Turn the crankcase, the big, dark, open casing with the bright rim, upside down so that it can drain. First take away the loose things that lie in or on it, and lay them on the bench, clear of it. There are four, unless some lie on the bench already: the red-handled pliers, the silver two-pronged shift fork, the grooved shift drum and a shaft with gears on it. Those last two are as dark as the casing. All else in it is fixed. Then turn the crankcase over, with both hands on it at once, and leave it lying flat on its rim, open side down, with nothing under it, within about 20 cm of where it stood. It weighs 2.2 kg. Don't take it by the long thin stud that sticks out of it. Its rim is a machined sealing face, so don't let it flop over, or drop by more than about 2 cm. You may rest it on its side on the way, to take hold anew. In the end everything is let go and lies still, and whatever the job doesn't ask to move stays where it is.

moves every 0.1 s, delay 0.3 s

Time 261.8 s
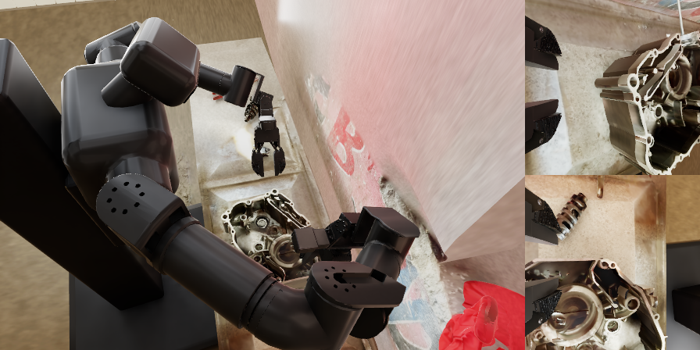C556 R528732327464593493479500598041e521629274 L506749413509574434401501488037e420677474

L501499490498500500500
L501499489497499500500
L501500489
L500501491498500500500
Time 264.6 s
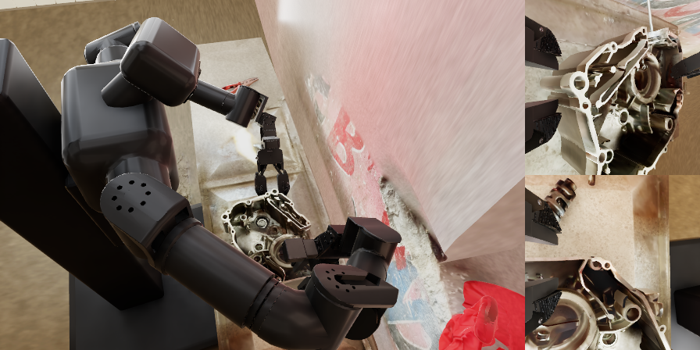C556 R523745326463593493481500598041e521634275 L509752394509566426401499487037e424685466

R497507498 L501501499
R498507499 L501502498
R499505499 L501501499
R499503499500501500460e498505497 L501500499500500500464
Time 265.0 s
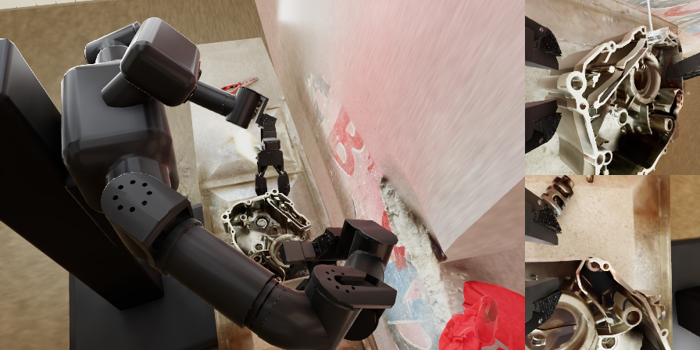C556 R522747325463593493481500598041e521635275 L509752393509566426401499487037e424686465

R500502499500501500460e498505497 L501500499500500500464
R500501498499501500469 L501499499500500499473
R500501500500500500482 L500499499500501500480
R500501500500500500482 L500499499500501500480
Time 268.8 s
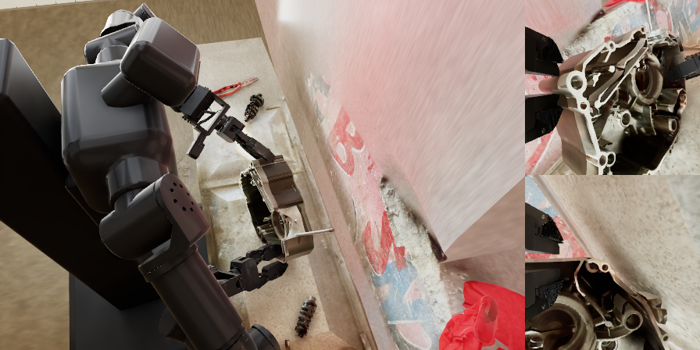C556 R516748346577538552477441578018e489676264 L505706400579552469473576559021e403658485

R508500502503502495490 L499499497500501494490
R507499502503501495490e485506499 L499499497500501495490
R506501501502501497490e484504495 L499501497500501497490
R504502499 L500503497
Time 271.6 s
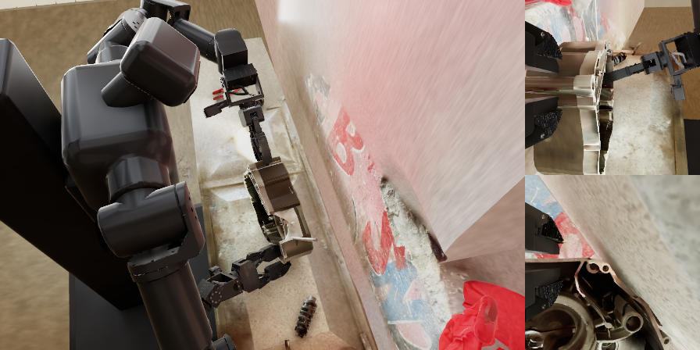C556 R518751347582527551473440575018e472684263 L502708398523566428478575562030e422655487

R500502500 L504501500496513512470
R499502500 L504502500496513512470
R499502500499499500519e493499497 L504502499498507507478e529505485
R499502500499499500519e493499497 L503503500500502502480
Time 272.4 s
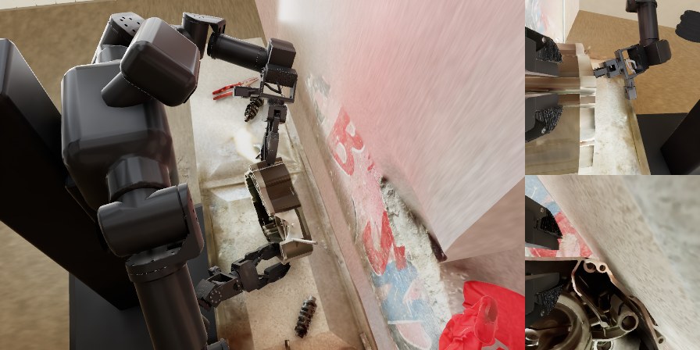C556 R518752347581527551472440575034e469684262 L503708398486560421479576561021e447661478

L501504502
L501504502
R490496493 L501504502
R479493487 L501504502
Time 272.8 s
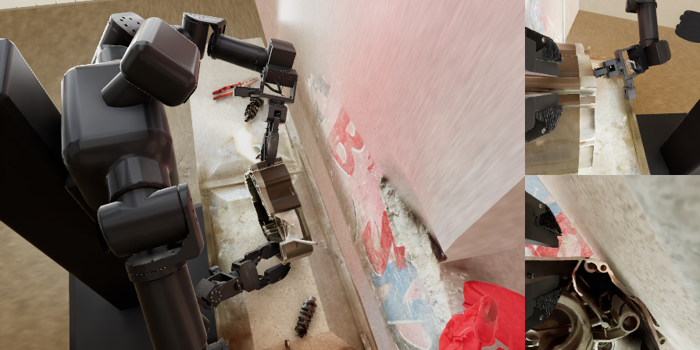C556 R518752347582527551473440575035e469684262 L503708398486560421478576561021e447662478

R474487485500501502540 L501504502
R474480489500501504540 L501504502
R483472498501503506537 L501504502
R490469505501504508520e494482483 L501504502
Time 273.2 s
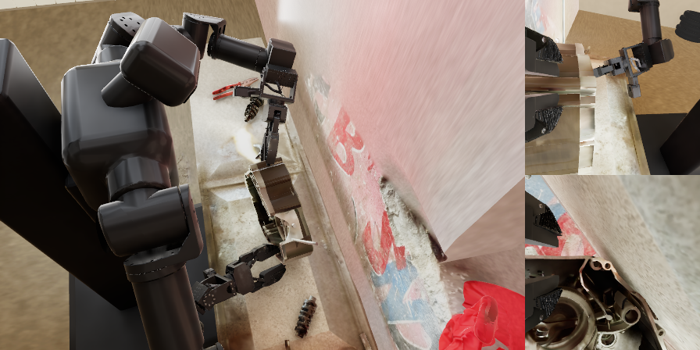C556 R512748343582527551473440576044e467681259 L503708398486560421478576561021e447662478

R494465509502504508509e495482484 L501504502
R496477505502503505500 L501504502
R496477506502503505500 L501504502
R495472507501503507500 L501504502
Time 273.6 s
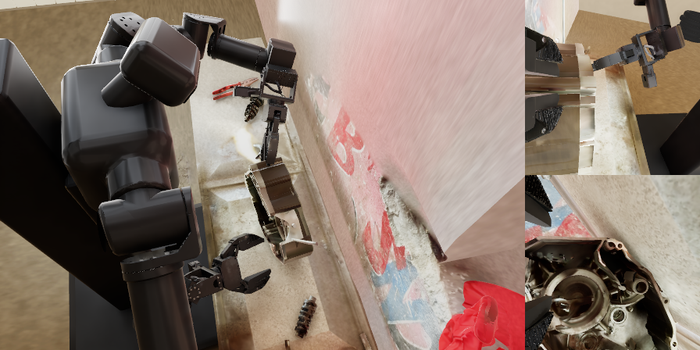C556 R506736344580535548482438576082e466675253 L503708398486560421478576561021e447662478

R495464510502503508500 L501504502
R497476506501502505500 L501504502
R502479506502504508500 L501504502
R507479506502507514500 L501504502
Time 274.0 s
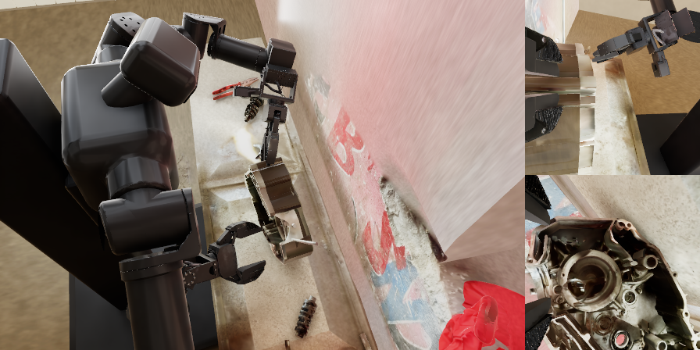C556 R504725347579542545491436576083e466671249 L503708398486560421478576561021e447662478

R511477508504508516500 L501504502
R512483507503508516500 L501504502
R514486506503508516500 L501504502
R516486506504508515500 L501504502
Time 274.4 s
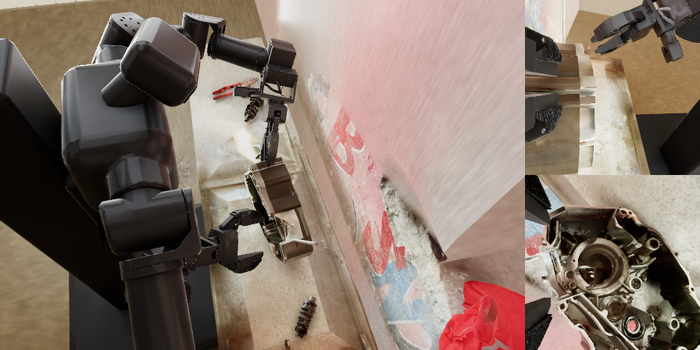C556 R505718349573555539510434575083e469669248 L503708398486560421478576561021e447662478

R518487506504508515500 L501504502
R519488506504508516500 L501504502
R520487507504508515500 L501504502
R521487507504508514500 L501504502
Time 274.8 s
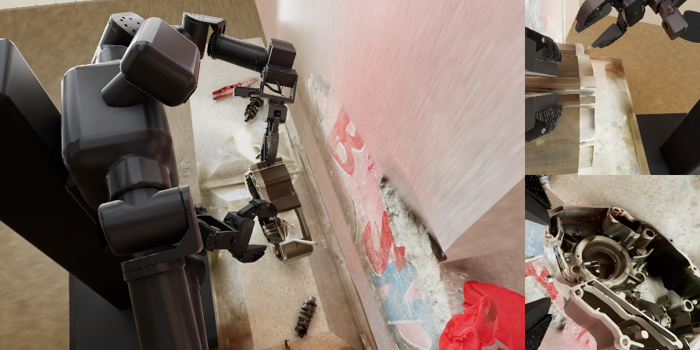C556 R510716350561573532535439571083e474669251 L503708398486560421478576561021e447662478

R518489506504508514500 L501504502
R516490504503509514500e516506513 L501504502
R513492504503509515500e515506513 L501504502
R514494503503509515500 L501504502
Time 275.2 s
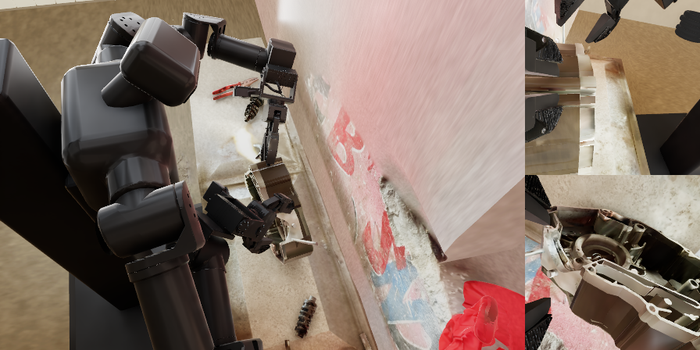C556 R515714352544585529558449563083e483671255 L503708398486560421478576561021e447662478

R514494502503509515500 L501504502
R513495503503509515500 L501504502
R514495503503509515500 L501504502
R513496502503509515500 L501504502
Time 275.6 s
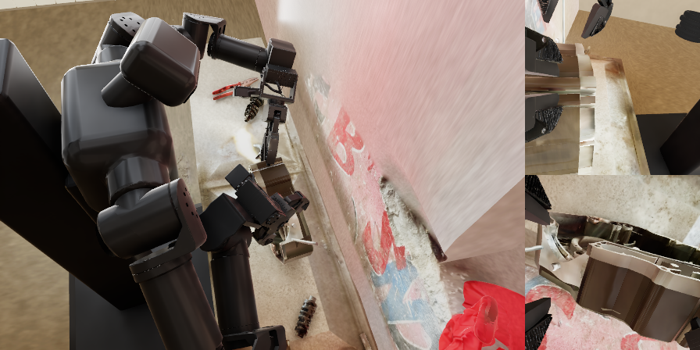C556 R518713353524593527576465554083e489672260 L503708398486560421478576561021e447662478

R513496501503509514500e516492506 L501504502
R511497501502507513500e517489504 L501504502
R513496500501506508500 L501504502
R510497502501506509500 L501504502
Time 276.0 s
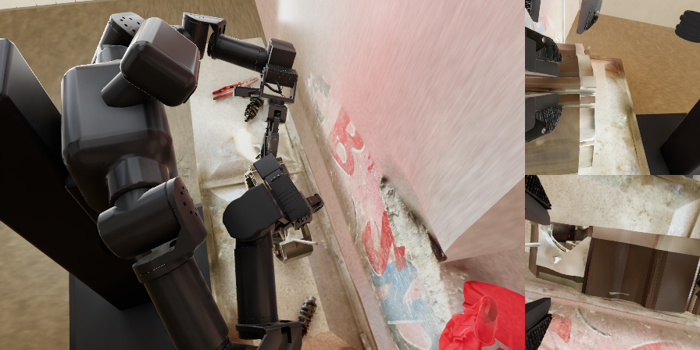C556 R520713354503596529588484544083e494672264 L503708398486560421478576561021e447662478

R506499502502506512500 L501504502
R509498502502506511500e510492503 L501504502
R506499500501504505500e509490499 L501504502
R507498498 L501504502
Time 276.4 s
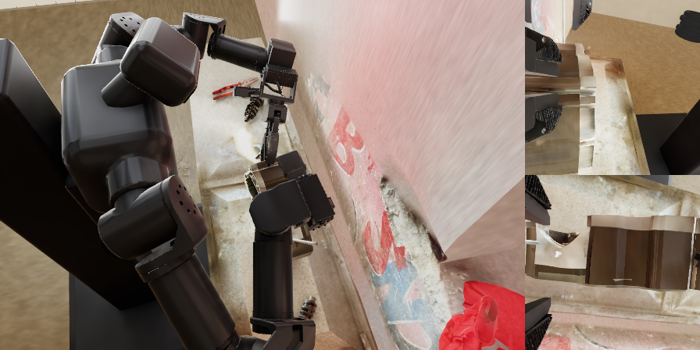C556 R523712355491595531593497536083e498671266 L503708398486560421478576561021e447662478

L501504502
L501504502
L501504502
L501504502
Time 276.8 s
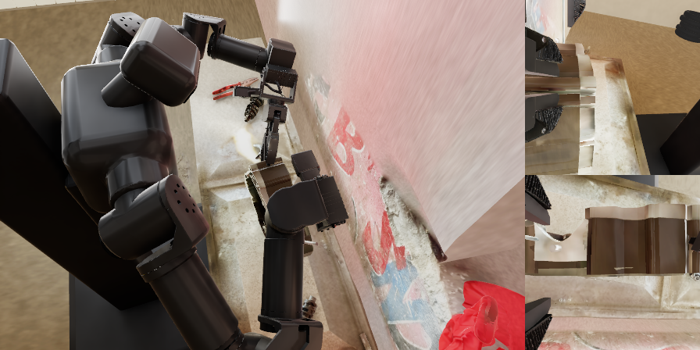C556 R525712355488594532594501533082e499669267 L503708398486560421478576561021e447662478

L501504502
L501504502
R500510501 L501504502
R500520503500499501500 L501504502
R497523505 L501504502
R496520506e501500500 L501504502
R496516505e502497500 L501504502
R500508501 L501504502
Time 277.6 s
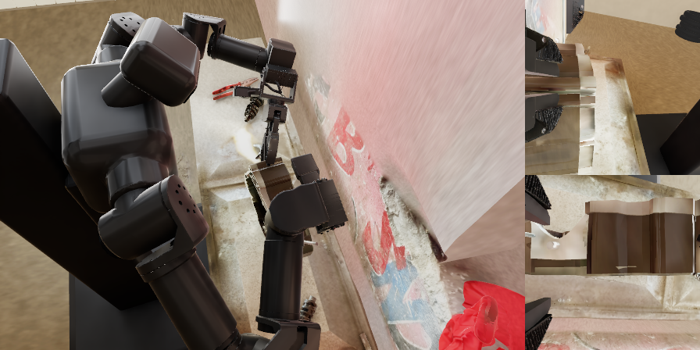C556 R525718356487594532594501534082e498671267 L503708398486560421478576561021e447662478

R500507502 L501504502
R499508503 L501504502
R498508503 L501504502
R498507503 L501504502
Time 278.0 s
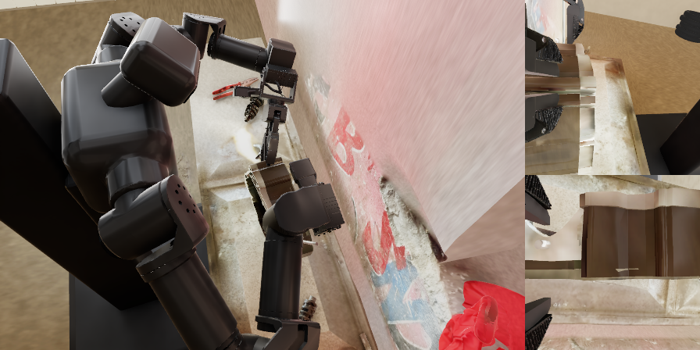C556 R524723357487594532594501534082e498671267 L503708398486560421478576561021e447662478

R498506503 L501504502
R498506503 L501504502
R498506503 L501504502
R498506502 L501504502
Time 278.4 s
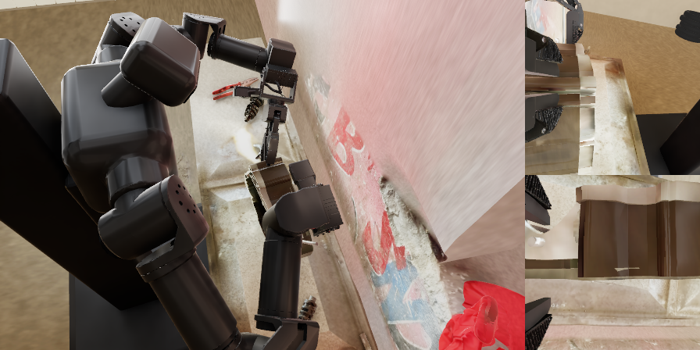C556 R524725358487594532594502534082e498672268 L503708398486560421478576561021e447662478

R499503501500500500460 L501504502
R499501501500500500460 L501504502
R499501501500500500460 L501504502
R500500501500500500460 L501504502
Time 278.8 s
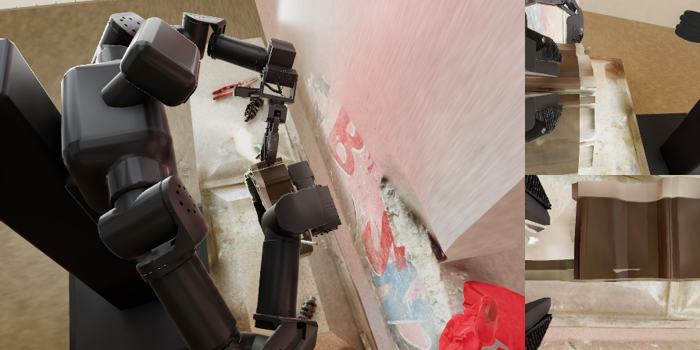C556 R524727359487594532594502534079e497673268 L503708398486560421478576561021e447662478

R499500501500499500460 L501504502
R499500501500499500460 L501504502
R499500501500500500460 L501504502
L501504502
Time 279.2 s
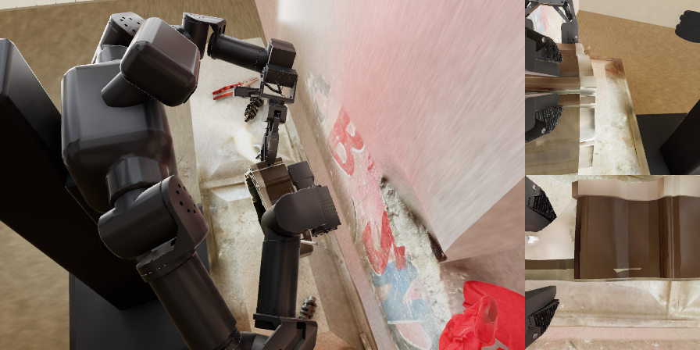C556 R524727359487594532594501534060e497673268 L503708398486560421478576561021e447661478

L501504502
L501504502
L501504502
L501504502
L501504502
L501504502
L501504502
R499496501 L500499502501499500490
R498491500501500499490 L499495501502499499490
R498484501503500494490 L496489500503500494490
R500477502504499489490 L495484500503500489490
R500479504506499484490 L493487501504499485490
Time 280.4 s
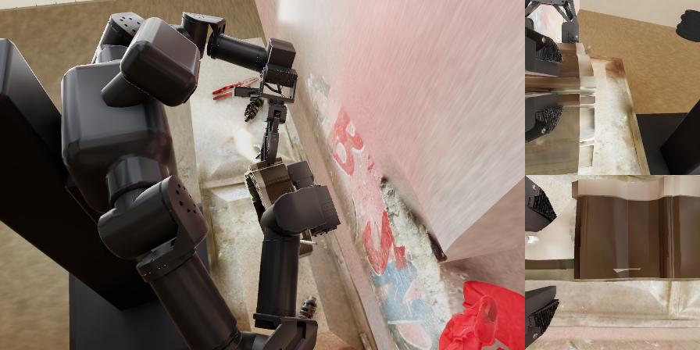C556 R523727358487594531594502533060e497673267 L502707397487561422478575562021e445661479

R498484503507500481490 L489492500506500482490
R495489502507500481490 L487497499506500481490
R496490502507499481490 L488499499506500481490
R494493502507499481490 L487502499506500481490
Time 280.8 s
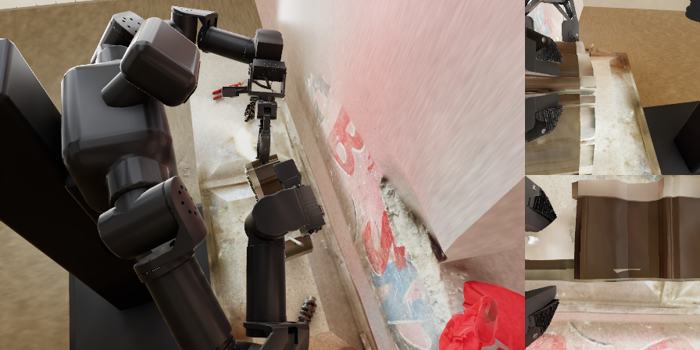C556 R522722359506592538593481532060e492671262 L498704397498568427493573568021e436659483

R494495502507500480490 L488504499506500481490
R491498500507500481490e465495480 L486508498505500482490e461492506
R490500499507500481490e464492480 L485510497505500482490e459487505
R489503498507500482490 L485513497506500481490
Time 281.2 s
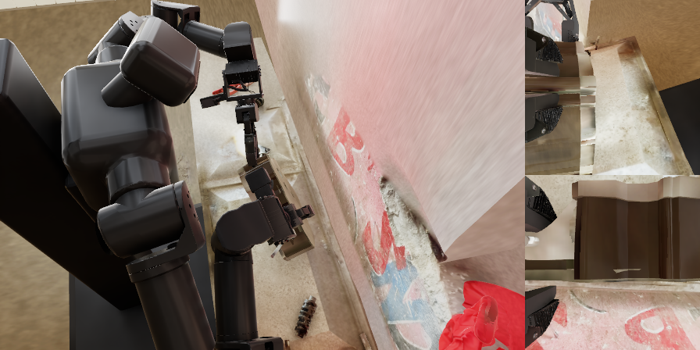C556 R520720359531583546584454528060e481670254 L492706396517573433513565575021e422656487

R490504498506500481490 L486514497506500481490
R491507499506500481490 L487518497506500482490
R491510499506500481490 L487521497505500482490
R489512497506500481490 L485524495505500482490
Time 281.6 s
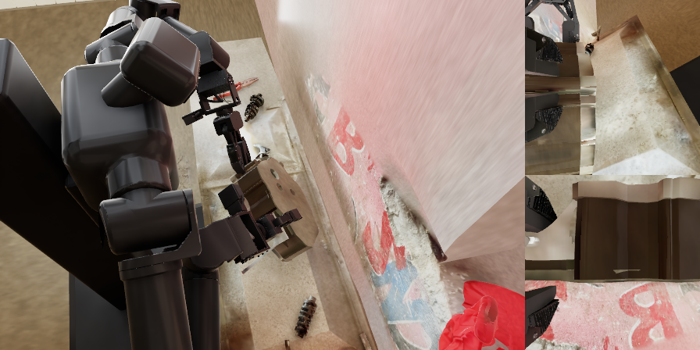C556 R516722358551567553569431522060e469667248 L486713394536571439530552580021e407649489

R488513496506500480490 L485524495505500481490
R488514496506500480490e472509504 L485527494505500482490
R489515496506500480490e472513508 L486528494505500482490
R496507497504500487490 L492515496502499489490
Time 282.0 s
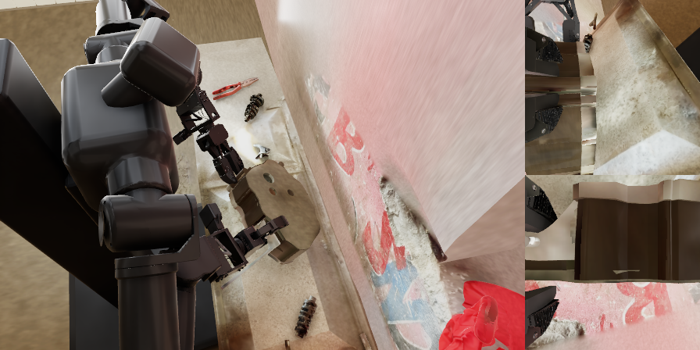C556 R511728357567547558548414514060e460667246 L480724393554564446543534583021e399645488

R498505498504500486490 L494515496501499489490
R497507498506501481490 L496521496504500483490
R497505498504500486490 L495516497502500489490
R498504499503500488490 L496514497501500491490
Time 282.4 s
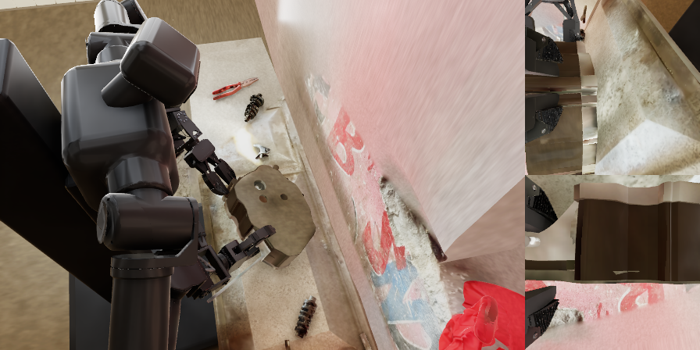C556 R506735355574529561531405508060e451672249 L475734391565556449549520585021e393652484

R499504500504501486490 L499515498503500487490
R499504500504500486490 L498515498503499488490
R501500501503499489490 L499509499501500492490
R503500501503500491490 L501506499500500494490
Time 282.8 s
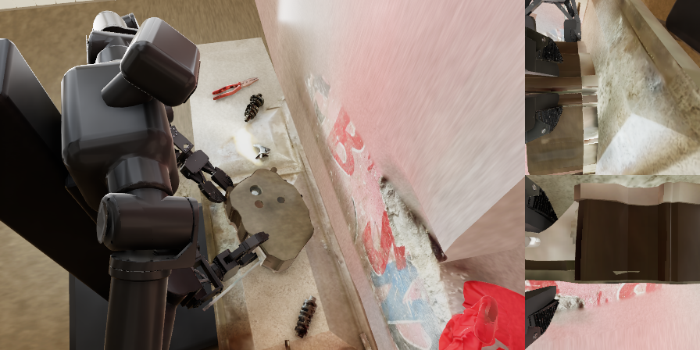C556 R503741354578514560515401503060e446677254 L472743390573548451552507585021e389660479

R504499501503500493490 L503505500500500494490e494510491
R504499501502500494490 L503504500500499495490
R505497502502500495490 L503501501500499497490
R505498502502500497490 L503500501
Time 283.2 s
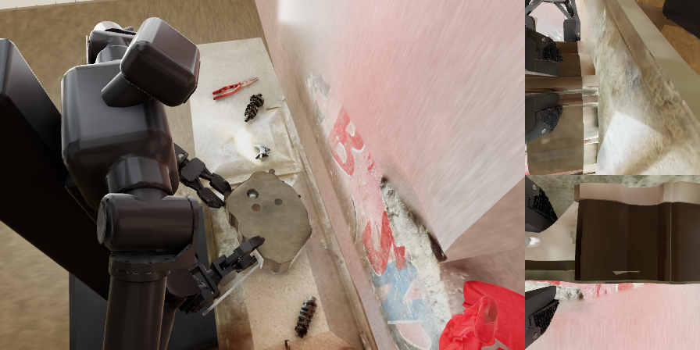C556 R502745353579505561506400500060e444681258 L471748390577542452553500585021e387665475

R505499502 L503500500
R504499502 L503501500
R504501501 L503501500
R503502501 L503502500
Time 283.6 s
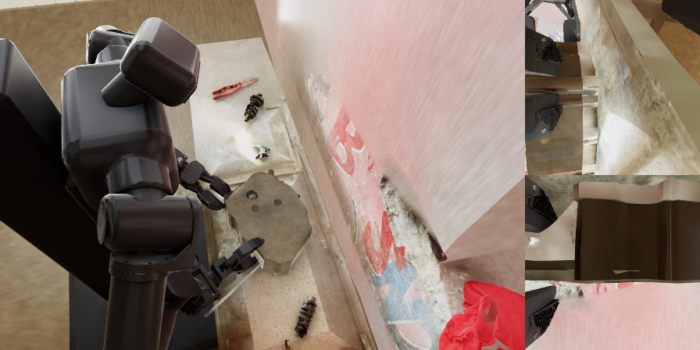C556 R502746353579502561503400499060e443683260 L471750390578542453552499586021e386668473

R503502502 L503502501e506502502
R502501502 L502501501e506501503
hold
hold
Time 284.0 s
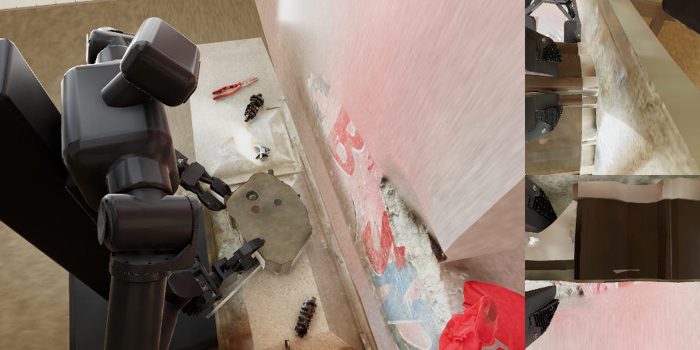C556 R503747353579500561502400498060e443684261 L472751390579540453552499586021e386669472

hold
R501500501500500501514 L501500501500500500516
R501500501500500501510 L501500501500500500516
R501499501500499500508 L501500501500501500514
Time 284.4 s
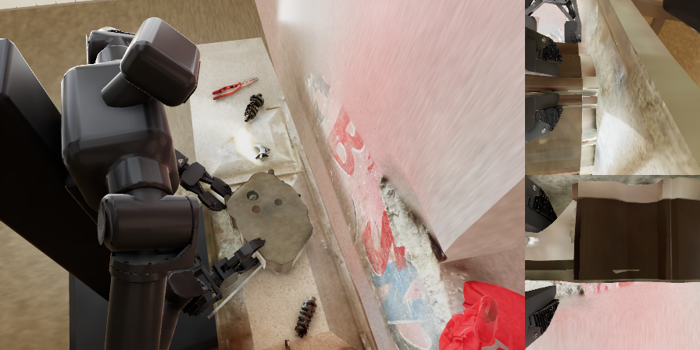C556 R503747354579500561502400498060e443684261 L472751390579540453552499586021e387669473

R500497500 L500500501500501500507
R501497499
hold
R494499494 L492496506
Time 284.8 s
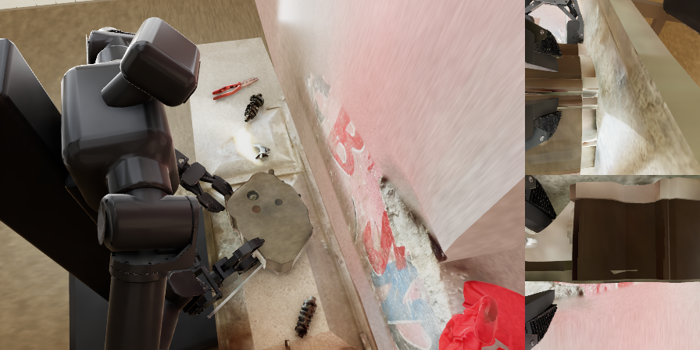C556 R503747354579501561502400498069e443684261 L472751390578540452552499585035e387669473

R487499489 L485493510
R482500485 L480490511
R481501485 L479487510
R483499487 L481481509
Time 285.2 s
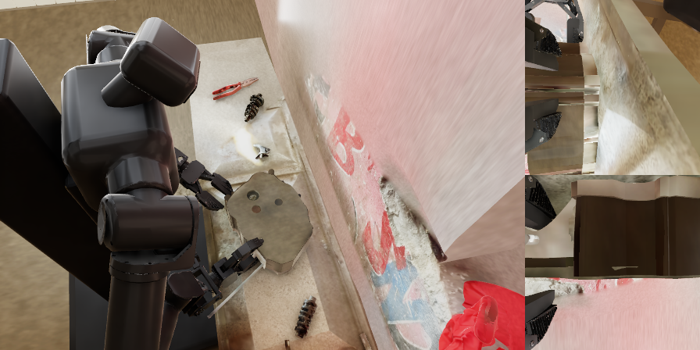C556 R501746352579500562502400498069e443682260 L470750392578540453552499585036e387666475

R486498490 L484479507
R490497492 L487480505
R492498494 L490486503
R493495495 L494493500
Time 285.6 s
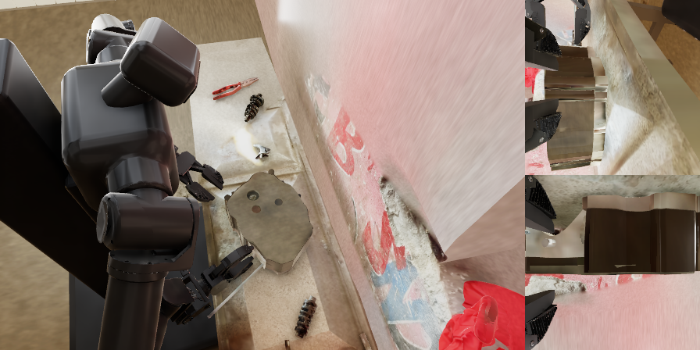C556 R494745347579500561502400498069e441680257 L463743396578540453552499585036e387658479

R493492496 L498498499
R494491497
R495492497
R496494497
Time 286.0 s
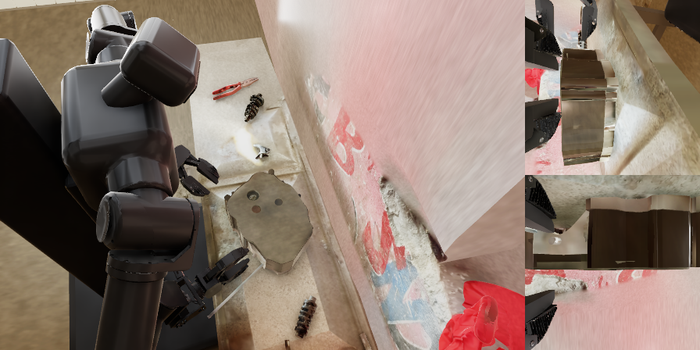C556 R491743346579500561502400498069e440678256 L461739397578540452552499585036e387654481

R496495498
R496495498
R496494498
R496495498
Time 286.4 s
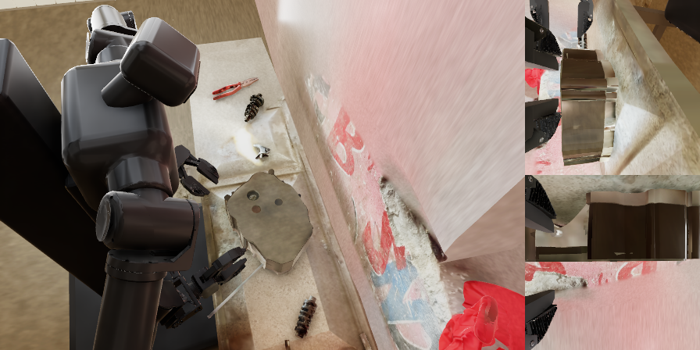C556 R490741345579500561502400498069e439676254 L461739397578540452552499585036e387654481

R498497499
R499499499
hold
hold
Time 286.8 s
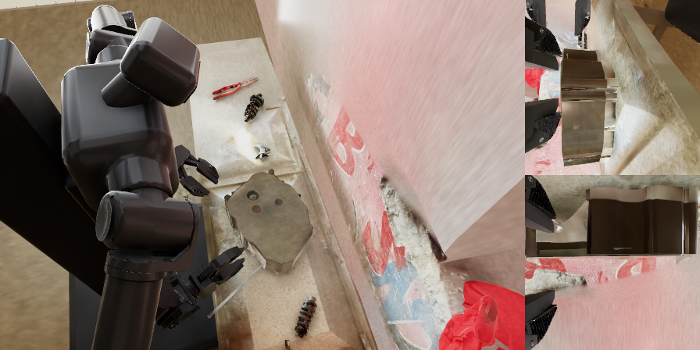C556 R489739344579500561502400498069e439675253 L461739397578540452552499585036e387654481

hold
hold
hold
hold
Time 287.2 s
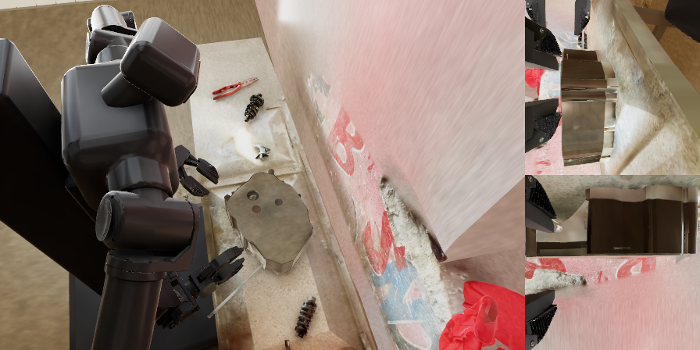C556 R488739344579500561502400498069e439675253 L461739397578540452552499585036e387654481

hold
hold
hold
hold
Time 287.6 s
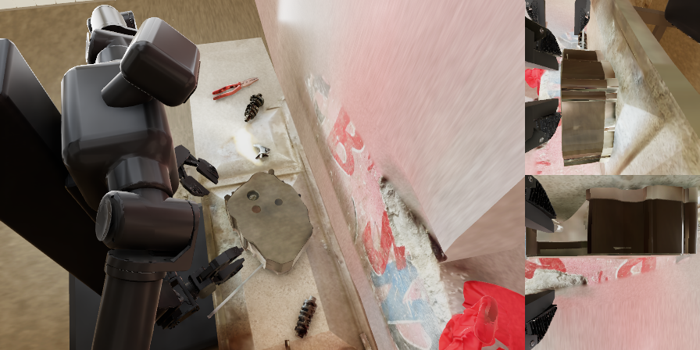C556 R488739344579500561502400498069e439675253 L460739397578540452552499585036e387654481

hold
hold
hold
hold
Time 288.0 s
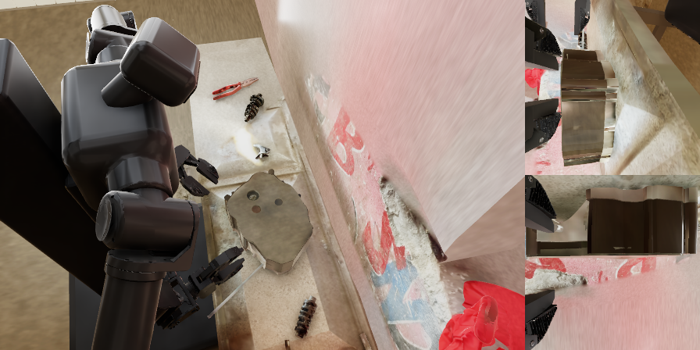C556 R488739344579500561502400498069e439675253 L460739397578540452552499585036e387654481

done
